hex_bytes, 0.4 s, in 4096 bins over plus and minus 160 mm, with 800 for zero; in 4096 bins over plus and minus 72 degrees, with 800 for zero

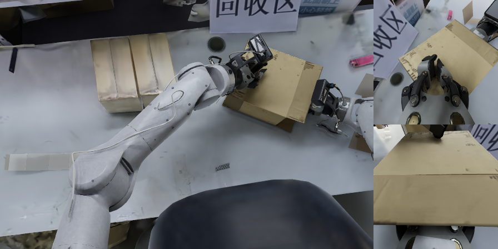R 314 917 309, -89 26 36, 38 1 93, 50. L 218 835 358, 77 49 40, 45 0 -89, 0. Camera 969, 0 97 23, 100 0 0

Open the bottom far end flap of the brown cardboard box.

7D880674A7FF7FC7FA48B803801803800800800FFB
